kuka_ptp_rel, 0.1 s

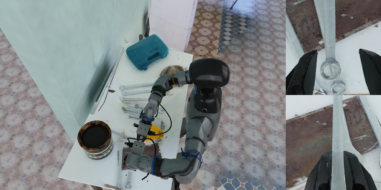R joints -76 -9 62 3 53 53 6, 240 157 62, 13 69 -71, 99 -6 12, 12. L joints -58 101 -67 -1 -23 -3 -66, 237 262 69, 9 -27 -96, -99 5 -10, 45. Camera 121 562 980, 15 -59 -79, -97 -24 0

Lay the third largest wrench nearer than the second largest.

R: PTP_REL {A1 -0.60, A2 0.69, A3 -0.23, A4 0.77, A5 0.15, A6 0.02, A7 0.06}
R: GRIP(0.0)
L: GRIP(45.8)
